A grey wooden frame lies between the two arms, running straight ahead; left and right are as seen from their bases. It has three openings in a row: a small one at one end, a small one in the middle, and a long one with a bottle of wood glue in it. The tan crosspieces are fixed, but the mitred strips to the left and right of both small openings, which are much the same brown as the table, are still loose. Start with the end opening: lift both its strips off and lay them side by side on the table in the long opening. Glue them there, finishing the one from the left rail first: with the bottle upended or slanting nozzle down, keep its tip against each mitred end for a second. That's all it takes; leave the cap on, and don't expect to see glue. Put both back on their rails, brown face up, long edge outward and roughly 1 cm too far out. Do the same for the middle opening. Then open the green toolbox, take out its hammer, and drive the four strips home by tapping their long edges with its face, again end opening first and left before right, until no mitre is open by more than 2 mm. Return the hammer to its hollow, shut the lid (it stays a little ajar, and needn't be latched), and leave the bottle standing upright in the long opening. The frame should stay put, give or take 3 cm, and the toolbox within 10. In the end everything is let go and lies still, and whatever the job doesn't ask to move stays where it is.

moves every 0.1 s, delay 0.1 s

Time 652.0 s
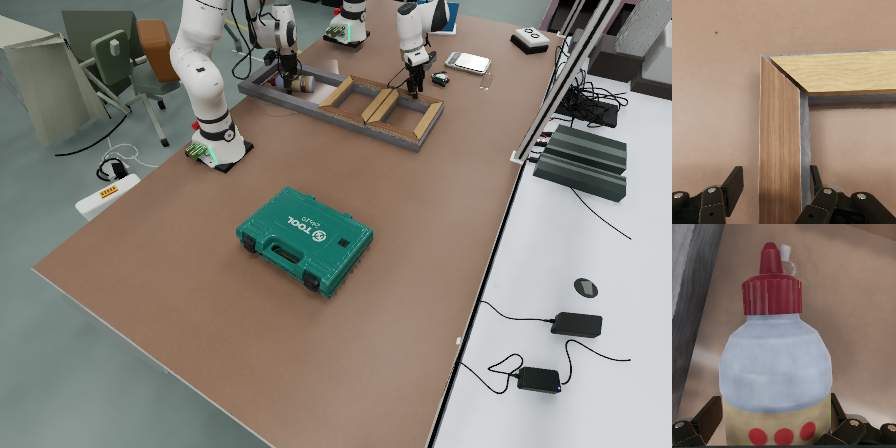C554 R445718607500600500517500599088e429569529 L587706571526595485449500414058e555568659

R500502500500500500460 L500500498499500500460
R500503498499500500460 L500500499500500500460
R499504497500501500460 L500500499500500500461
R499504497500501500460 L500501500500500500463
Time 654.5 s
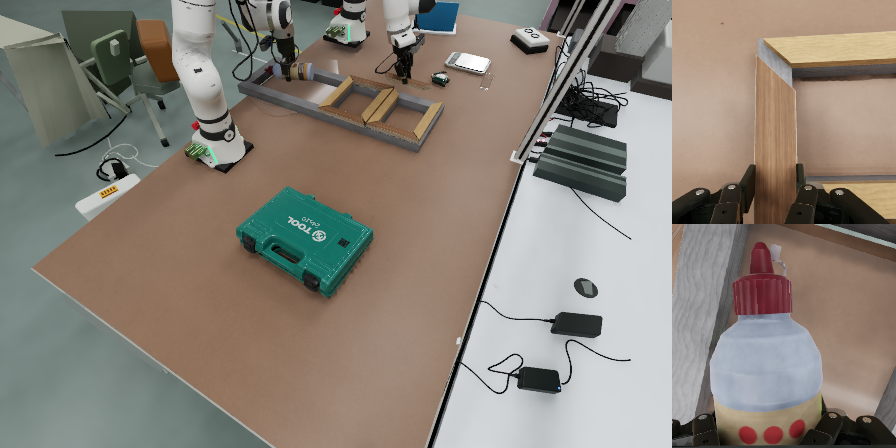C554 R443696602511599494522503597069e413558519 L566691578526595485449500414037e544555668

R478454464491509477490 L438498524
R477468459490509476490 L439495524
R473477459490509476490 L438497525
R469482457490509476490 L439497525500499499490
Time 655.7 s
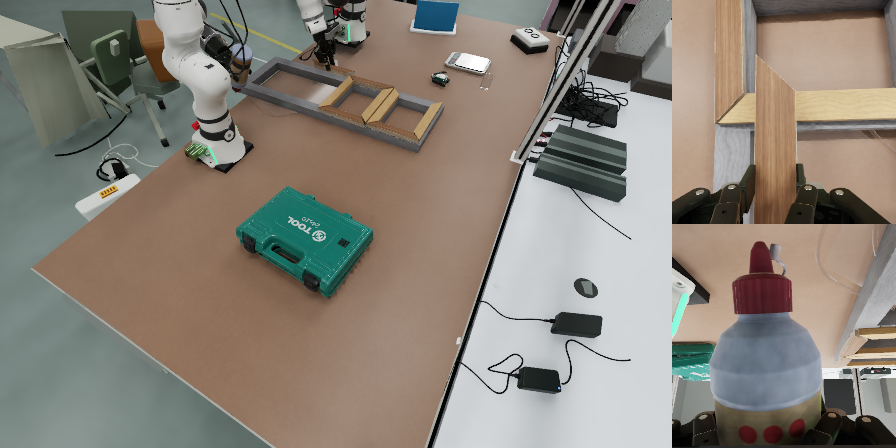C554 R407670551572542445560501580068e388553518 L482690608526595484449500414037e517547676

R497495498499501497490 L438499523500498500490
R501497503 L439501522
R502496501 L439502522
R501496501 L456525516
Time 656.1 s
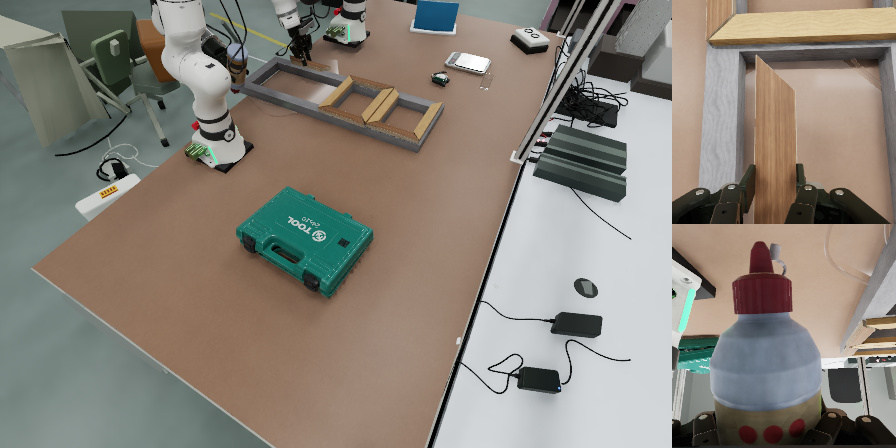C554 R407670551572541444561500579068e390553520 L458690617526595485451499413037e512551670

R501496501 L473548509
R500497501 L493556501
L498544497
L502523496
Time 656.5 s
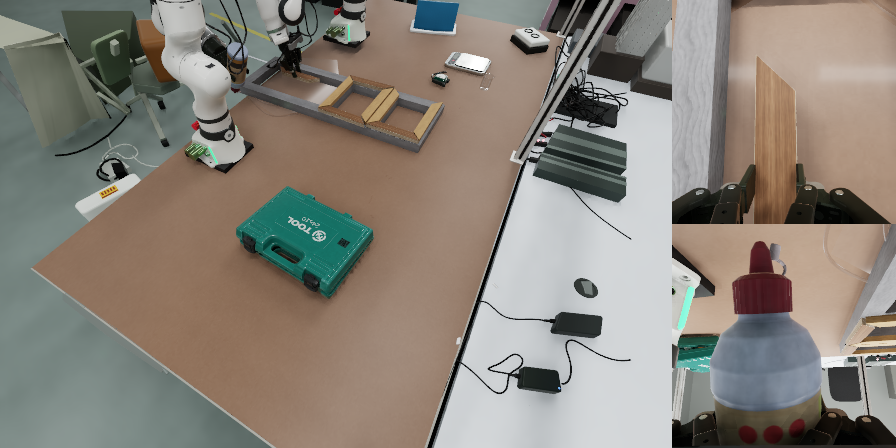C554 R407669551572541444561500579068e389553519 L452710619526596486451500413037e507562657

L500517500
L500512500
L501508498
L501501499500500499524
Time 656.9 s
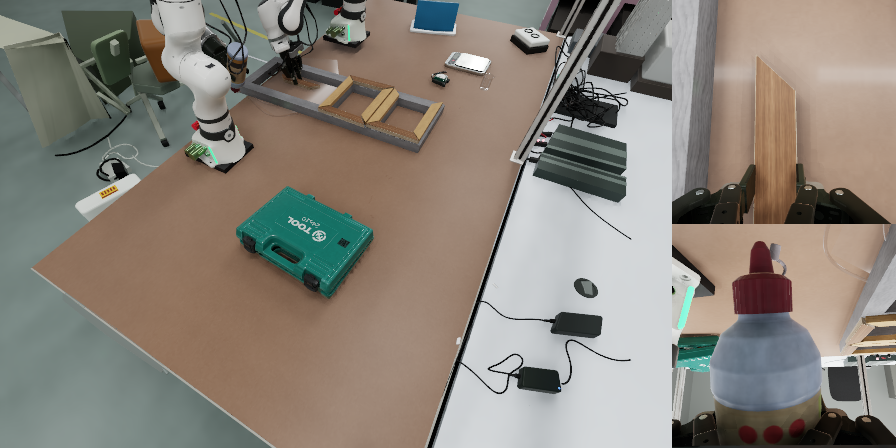C554 R407669551572541444561500579068e389553519 L452715619526595485451500413037e506566653

L500499500500500499524
L500498500500500500524
L501498500500500500517
L502483501500500500509
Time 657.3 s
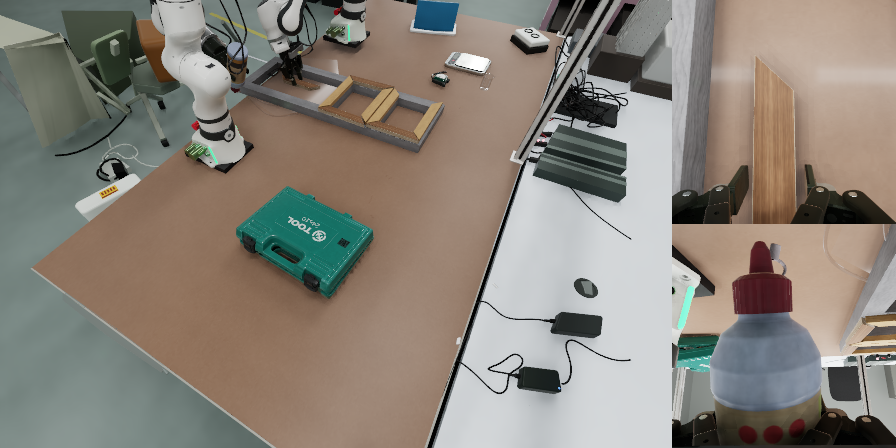C554 R407669551572541444561500579068e389553519 L451715619526595485451500413060e506564655

L502467501
L505446500
L507438499
L523454483
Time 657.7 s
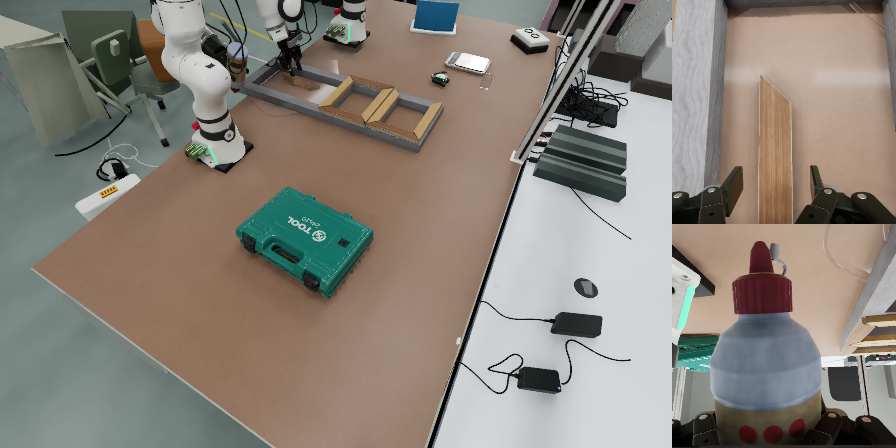C554 R407669551572541444561500579068e389553519 L452697618526595484451499413061e509557662

L538473467
L546494457
L544499455
L541498456
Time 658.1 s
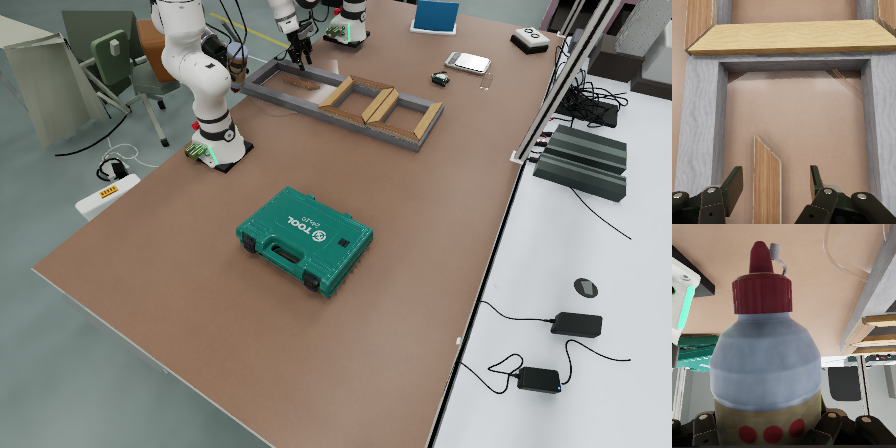C554 R407669551572541444561500579068e389553519 L469690601526595485451500413061e515553666

L542498455
L544499455
L543500455
L542499455
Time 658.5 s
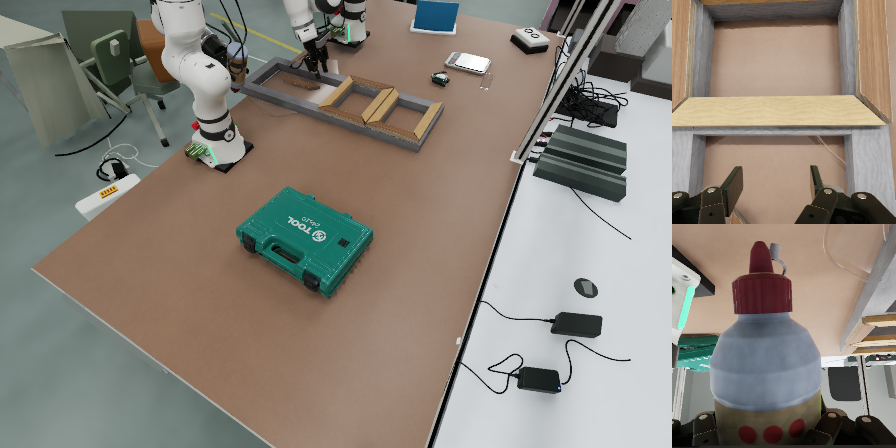C554 R407669551572541444561500579068e389553519 L487690582526595485451500413061e522556661

L542498454
L544498454
L543498454
L543498454
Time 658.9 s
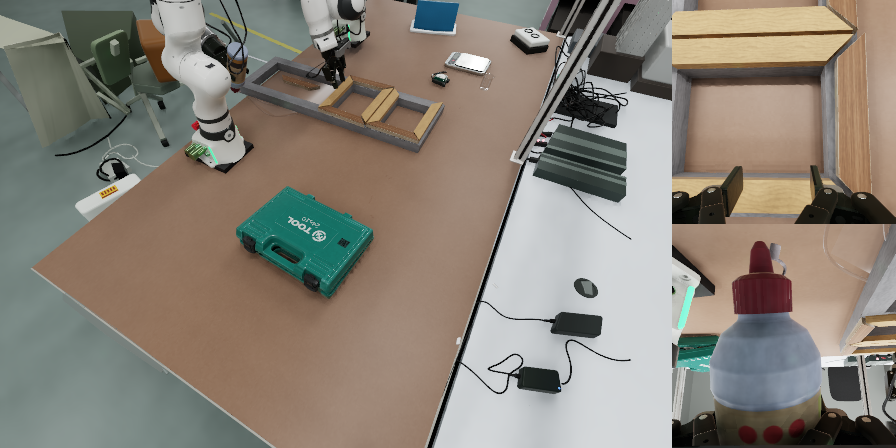C554 R407669551572541444561500579068e389553519 L506689563526595485451499413061e528563654

L542498454
L542498454
L542498454
L542497454501499500500
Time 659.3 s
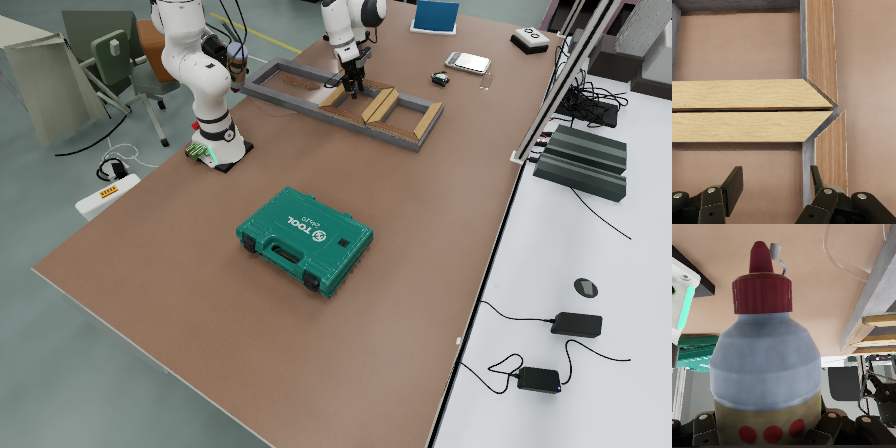C554 R407669551572541444561500579068e389553519 L524689543527595484451499413061e534573646

L542497454
L540497454
L539497454
L531497463
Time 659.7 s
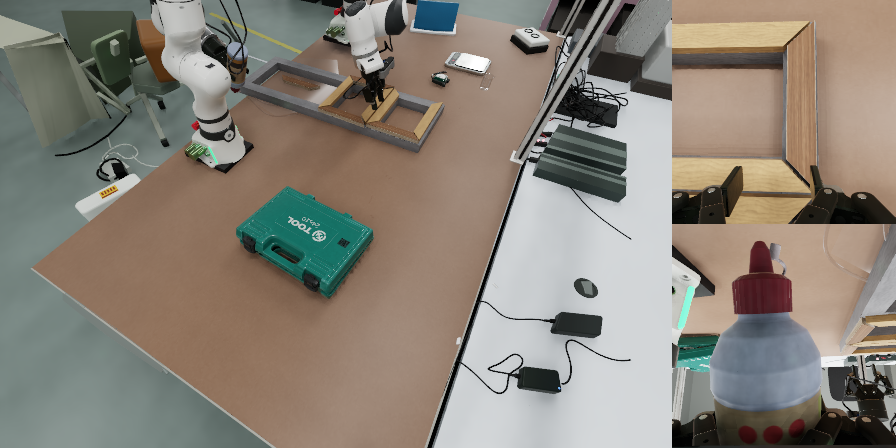C554 R407669551572541444561500579068e389553519 L543689525527595485452500412061e536588639

L522497472
L508497486
L500496495
L496497501
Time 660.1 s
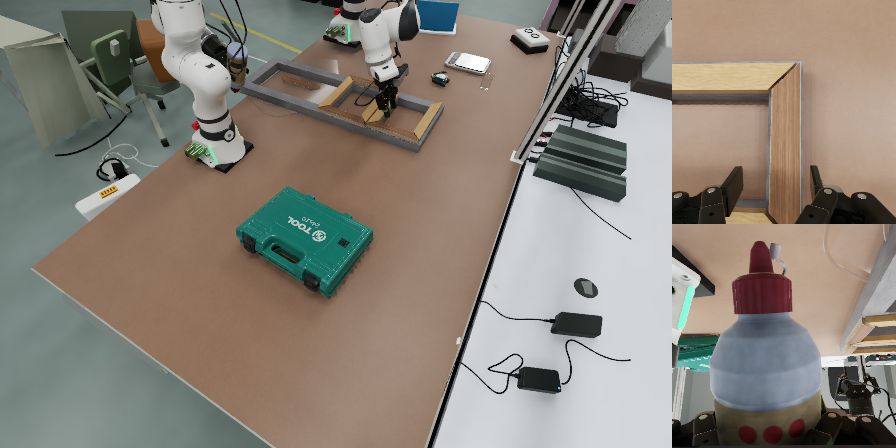C554 R407669551572541444561500579068e389553519 L549689517527595486452500412061e536599634

L498496501
L499496501
L499497500
L499498500
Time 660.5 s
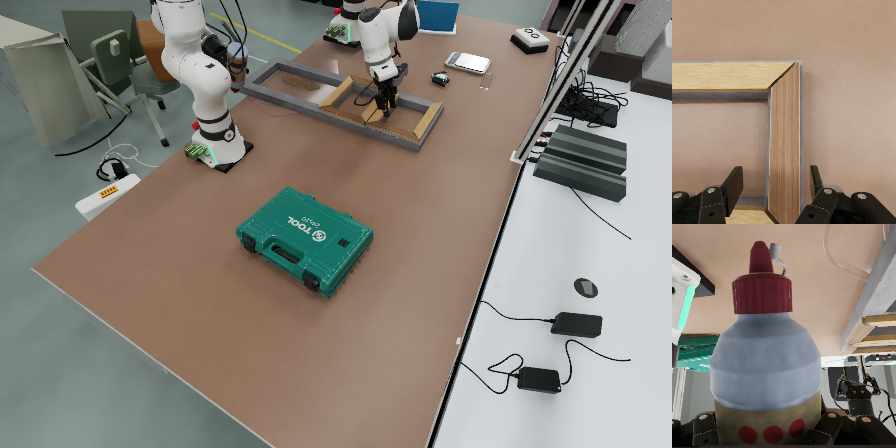C554 R407669551572541444561500579068e389553519 L549688518527595486452500412061e536599634

hold
hold
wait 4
L504512497
L509524493
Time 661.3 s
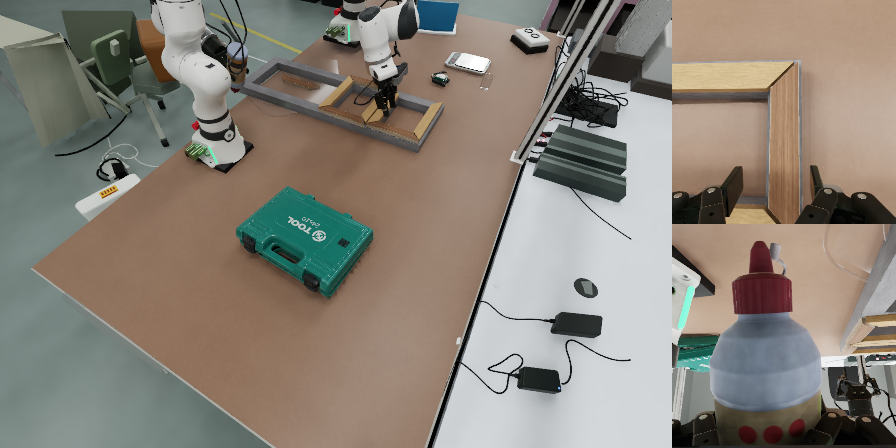C554 R407669551572541444561500579068e389553519 L549689517527595486452500412061e535601634

L511533490
L511532488
L507521492
L504515496
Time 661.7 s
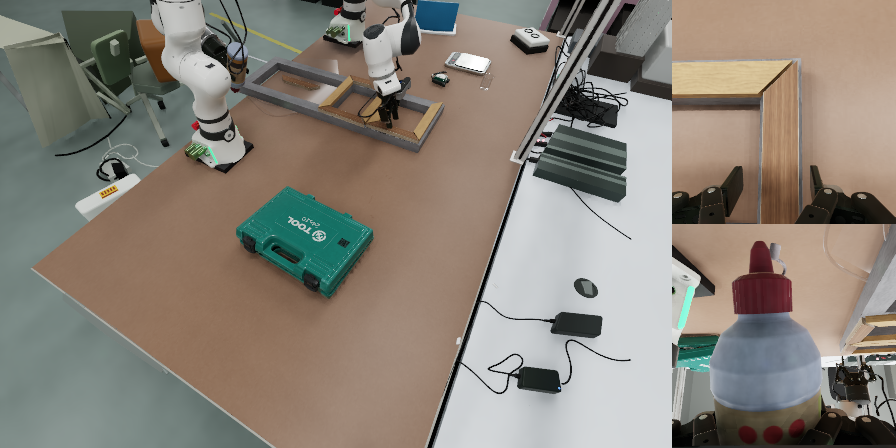C554 R407669551572541444561500579068e389553519 L553702514527595485452500412061e534612631

L502513499
L502514498
L501510498500501500460
L500503499499501500460e500502500
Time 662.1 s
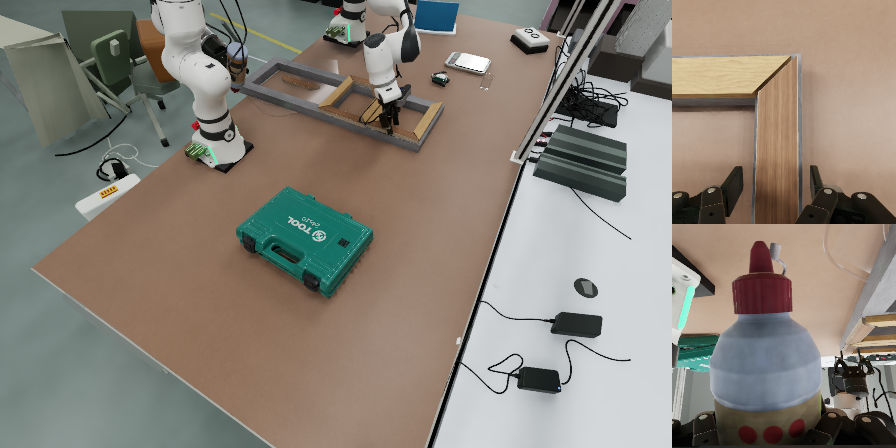C554 R407669551572541444561500579068e389553519 L554707514527595486451500413058e533617631

L501498500499500500460
L502499501500499500460e502498500
L500502500500500500460
L499502500500500500463
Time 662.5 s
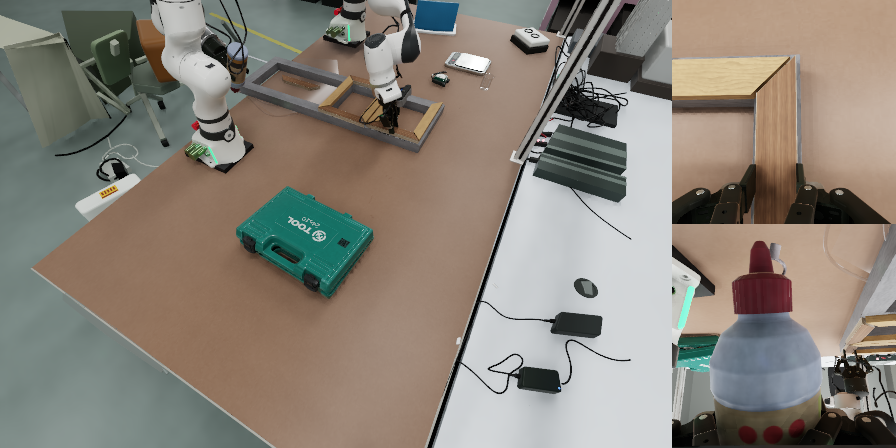C554 R407669551572541444561500579068e389553519 L554706513527595485451500413037e533617631

L499502500500500500463
L500502500500500500463
L500502500
L500502500
L500502500
L500502500
L500502500
L500502500
L500502500
L500502500
L500502500
L500502500
L500502500
L500502500
L500486501
L499469501
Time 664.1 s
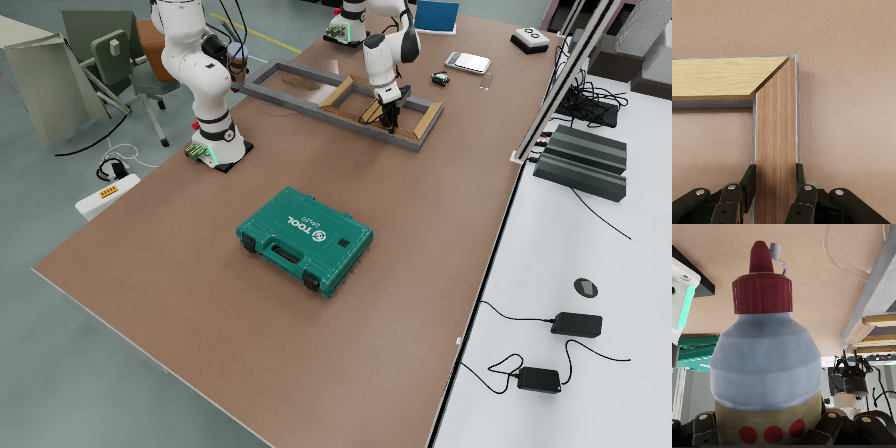C554 R407669551572541444561500579068e389553519 L554706513527595485451500413037e534613632

L484457514
L469458527
L453480541
L451494544
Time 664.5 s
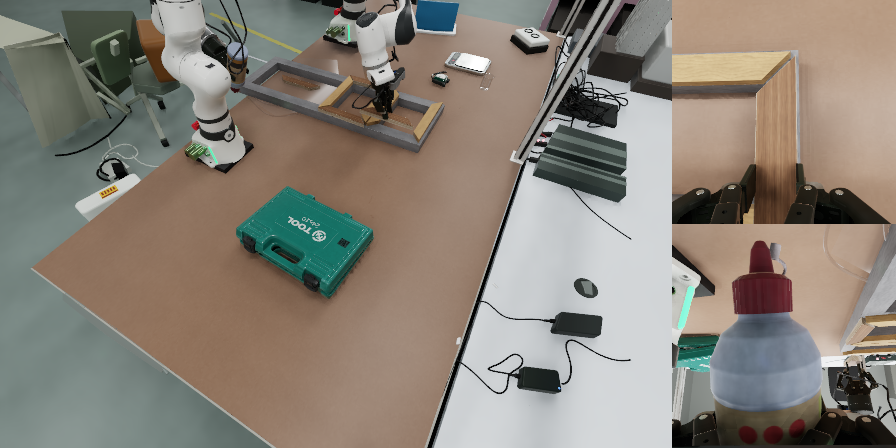C554 R407669551572541444561500579068e389553519 L542690522527595485451500413037e534595636

L450503545
L450500543
L451495542
L450496543
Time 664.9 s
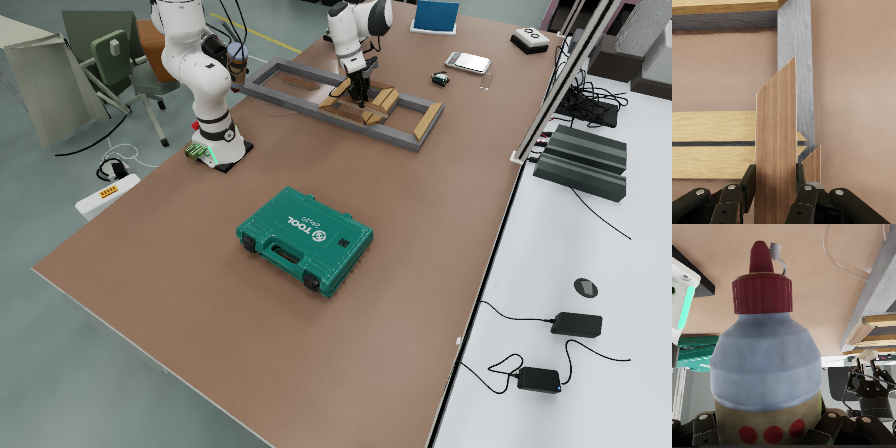C554 R407669551572541444561500579068e389553519 L519691540526595485451500413037e531577643

L451498543
L452498542
L451497541
L450497542
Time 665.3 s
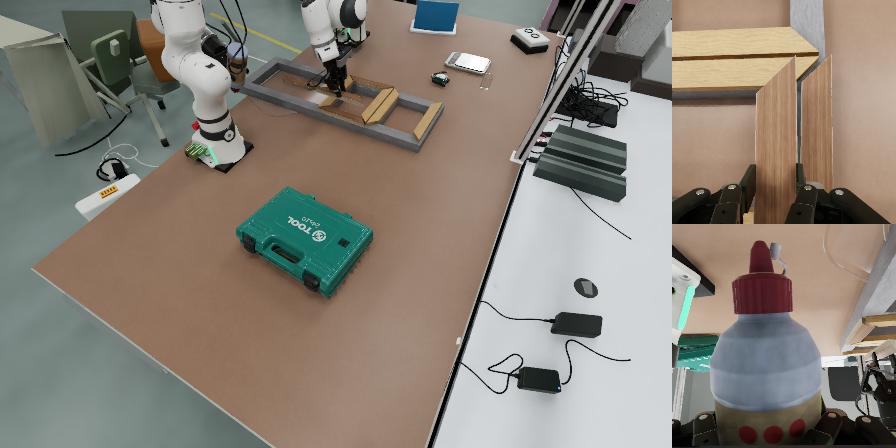C554 R407669551572541444561500579068e389553519 L497691558526595485451500413037e524568649

L450497542
L451498541
L452498540
L452498541e478489514
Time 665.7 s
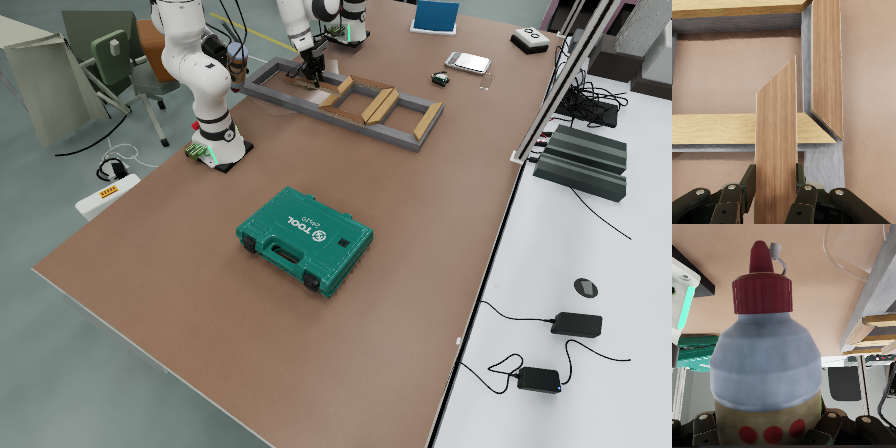C554 R407669551572541444561500579068e389553519 L475691575526595485451500413037e516562655

L451497541e478490513
L450496541
L451498540
L452500540
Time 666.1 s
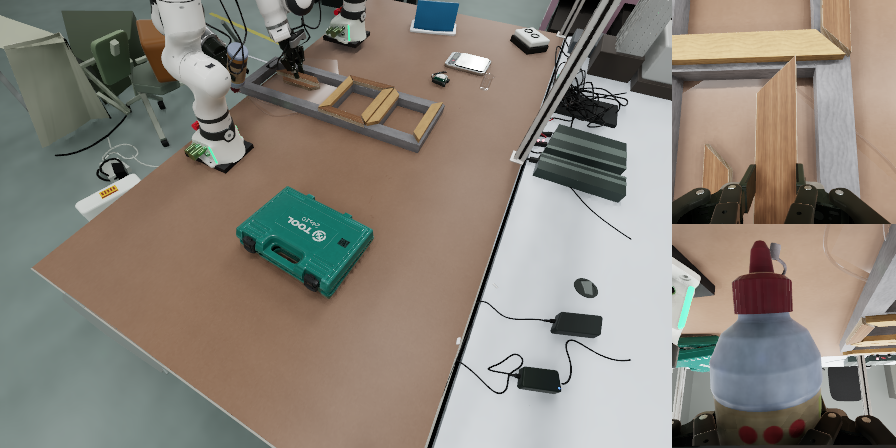C554 R407669551572541444561500579068e389553519 L453690593527595485451500413037e507561657

L465524530
L477546518
L493555503
L498543496
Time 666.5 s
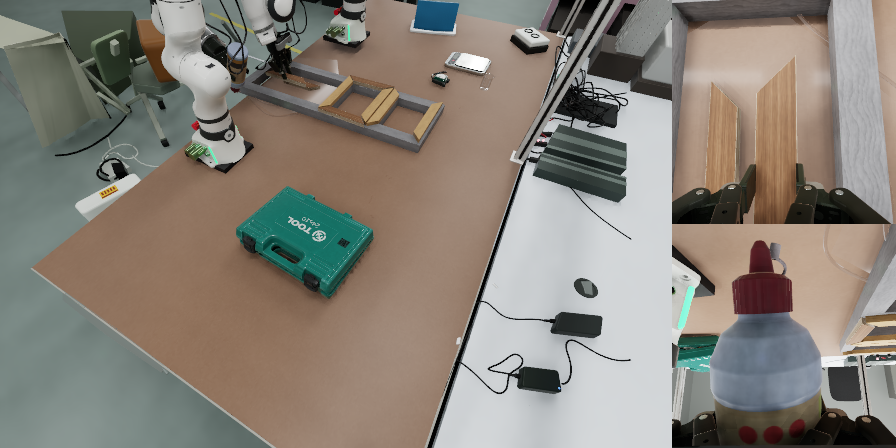C554 R407669551572541444561500579068e389553519 L442706603527595486451501413037e501566654

L502522494
L500516497
L500512498
L500508497
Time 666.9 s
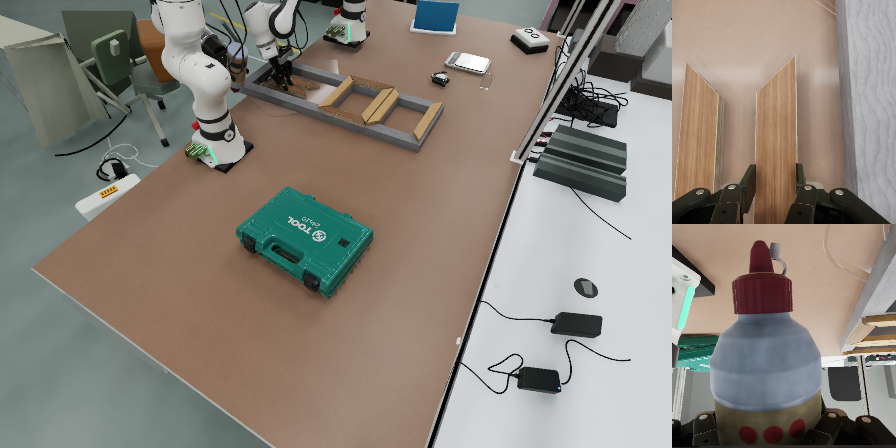C554 R407669551572541444561500579068e389553519 L442714603527595486451501413037e499572650

L500501497499499500524
L500499498499499500524
L501498498500500500524
L501498498500500500518
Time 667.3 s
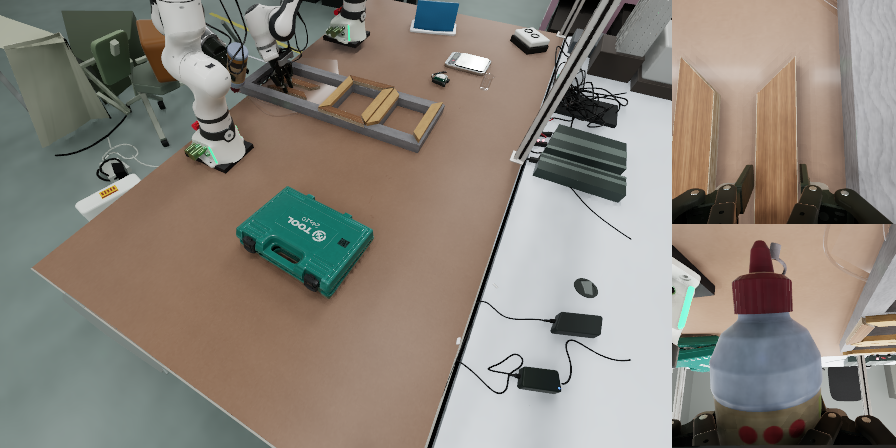C554 R407669551572541444561500579068e389553519 L442715602527595485452500413052e499573649

L501482498500500500509
L501467499
L506446500
L510439502
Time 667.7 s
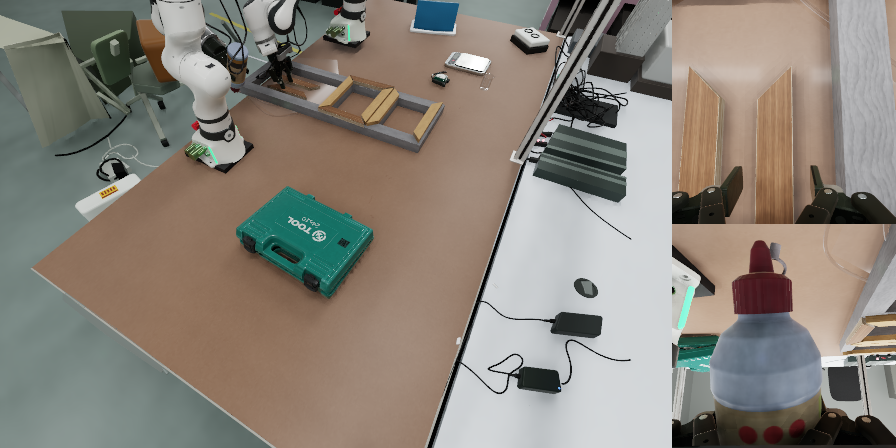C554 R407669551572541444561500579068e390554520 L441703602526595485452500413061e502567654

R506502515502503499490 L532453504
R511503529503506497490 L552470506
R518505549504511496490 L566489508
R521507558505514495490 L564492507
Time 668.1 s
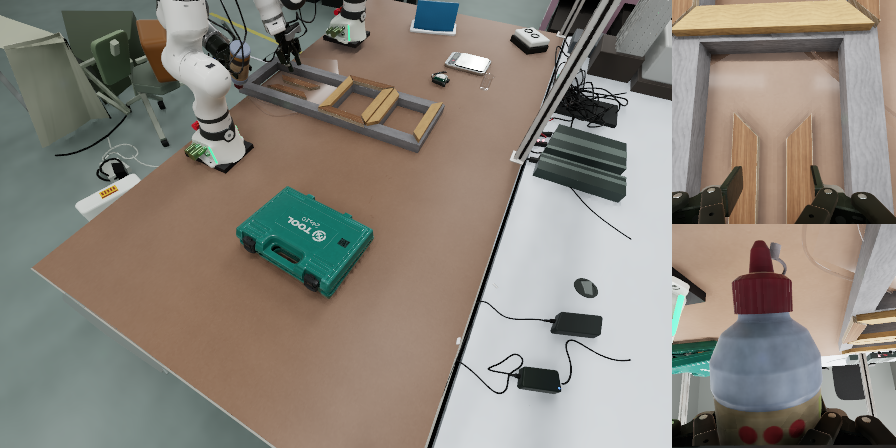C554 R411670561569541440567494574068e397559529 L460689603527595485452500412061e509554667

R521505563505514495490 L562492508
R520502562505514495490 L562492508
R519503561505514495490 L563492507
R521505561505514495490 L563493507
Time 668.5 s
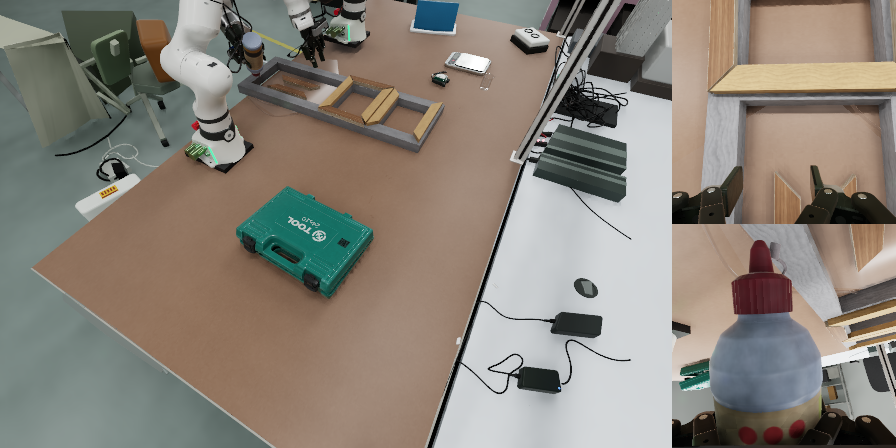C554 R420672586558543431581483557068e409574547 L486686606527595485452500412061e515546680

R520513555504512495490 L563492507
R518520549504510495490 L563492507
R514528533502507496490 L563492506
R511530521501504498490 L562493507
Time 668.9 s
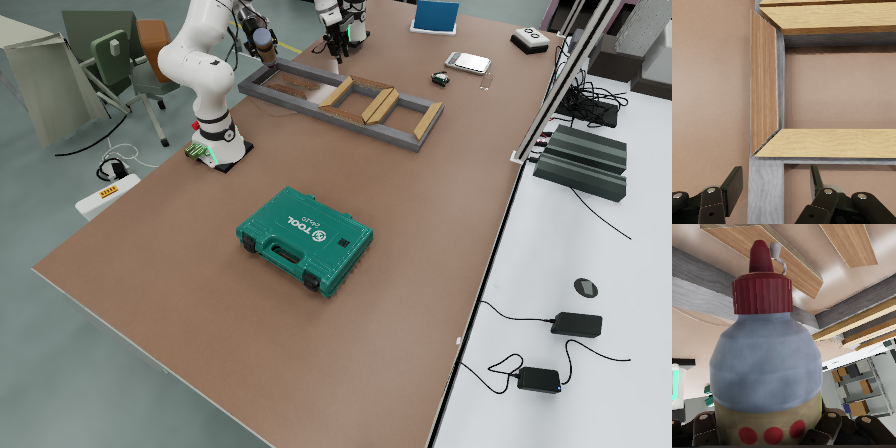C554 R428680606550544425587475543068e411589560 L513683608527595485452500412061e518542690

R508531510 L562493507
R507530506 L561493506
R504517502 L548494505
R503506501 L535495503
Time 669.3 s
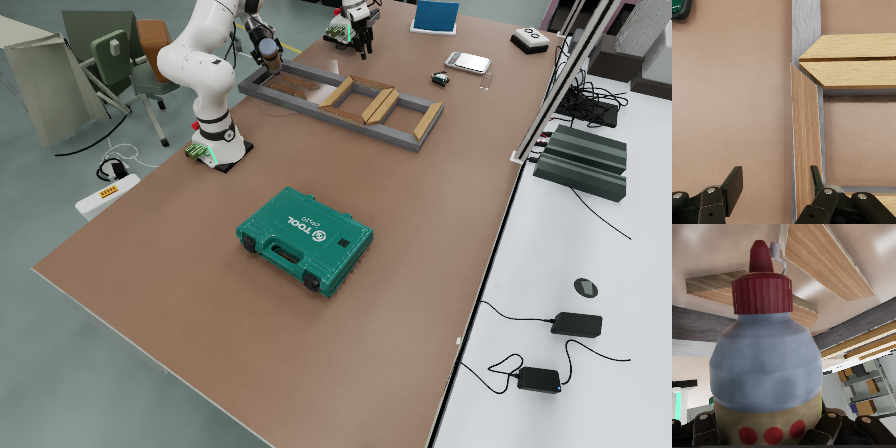C554 R430691608549544424587474542068e411598565 L537681611527595485452500412061e520540696

R501498501 L515497502
L505498501
R501502499 L499499501
R501502499
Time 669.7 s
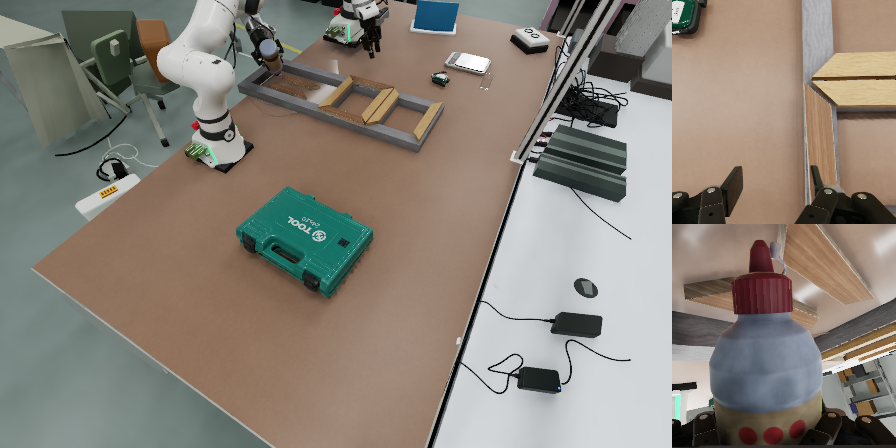C554 R430690608549544425587474542068e411599565 L541681611527595485451500413061e520540697

L501498500
hold
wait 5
R505508500
R510515499
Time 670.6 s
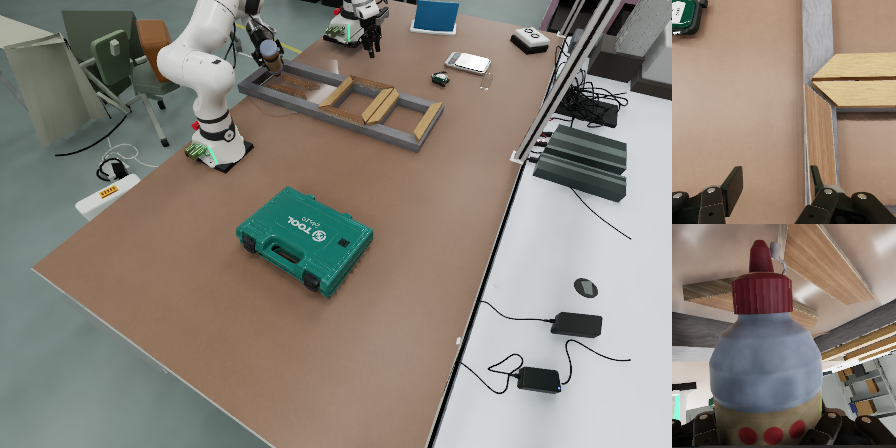C554 R431691608549544425587474542068e412599565 L541680611527595485452500413061e520540697

R510514499
R506505501
R502497503
R501497502
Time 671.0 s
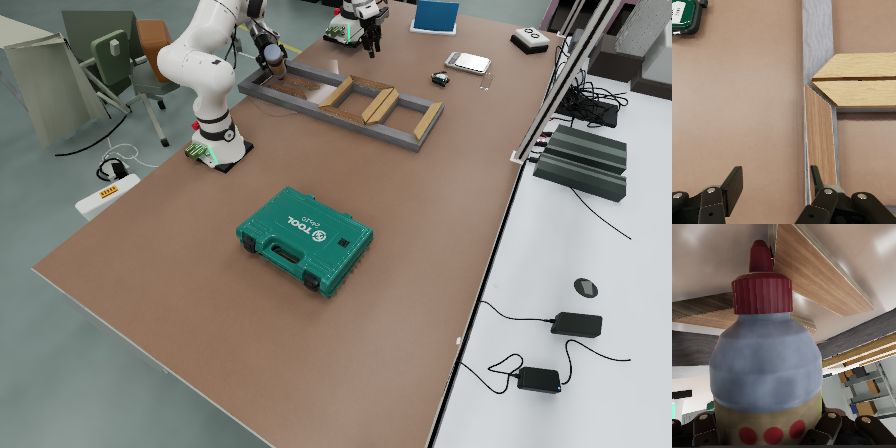C554 R434694609549544425587474541068e413601566 L541680611527595485452500413061e520540698

R502499499
hold
R501500500
hold
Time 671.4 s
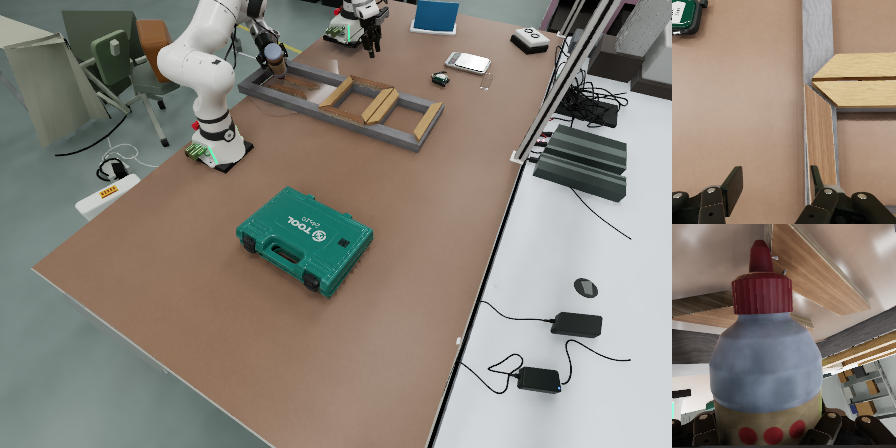C554 R435694609549544425587474542068e413600565 L541680611527595485452500413061e520540698

hold
R501500500
hold
hold
hold
R501500501
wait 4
R503487496500499500490
R506474492500497501490
R531477483498490502490
R554491478498485503490
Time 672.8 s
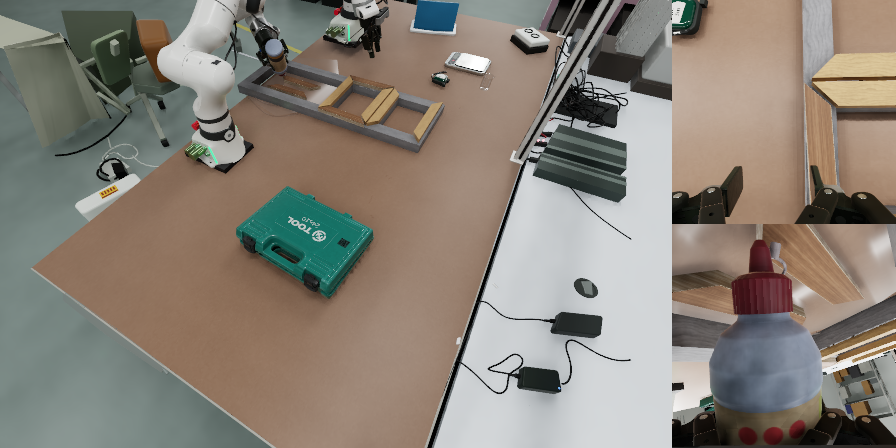C554 R439686607553543427585476547068e415594561 L541680611527595485452500413061e520540698

R568507474498482503490
R566504474498483503490
R561496477498482502490
R560497478497482503490
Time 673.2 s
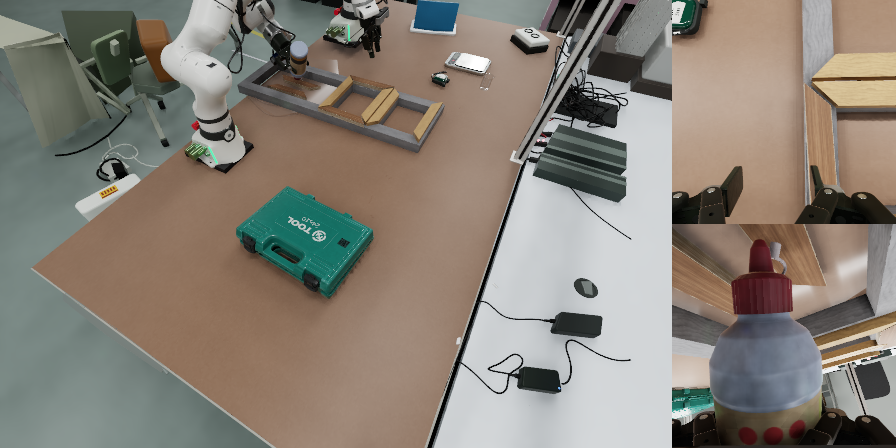C554 R467687596568543441571481568068e422582549 L541680611527595485451500413061e520540698

R558503478498483503490
R556504480498484503490
R533512491499489502490
R513521501500495500490
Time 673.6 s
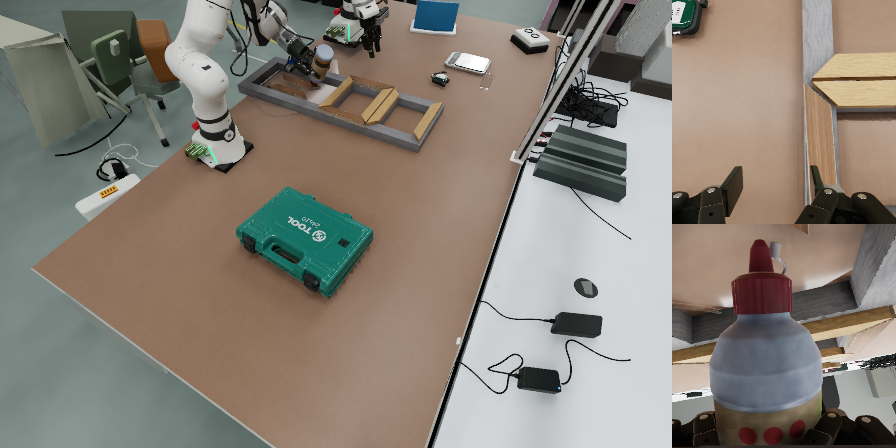C554 R490689588578544455555486582068e427576541 L541680611527595485451500413061e520540698

R499517506
R499506504
R501496500
R500497499
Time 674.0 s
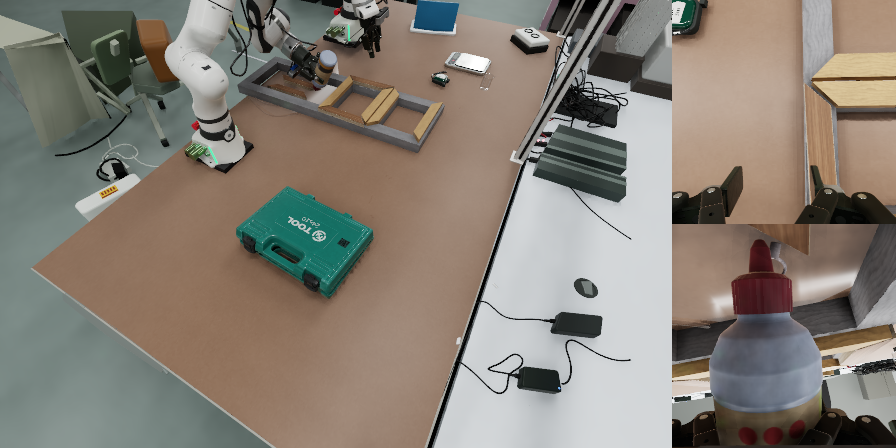C554 R490692590579543456554486583068e428577542 L541680611527595485451500413061e520540698

R498502498
R499502499
hold
hold
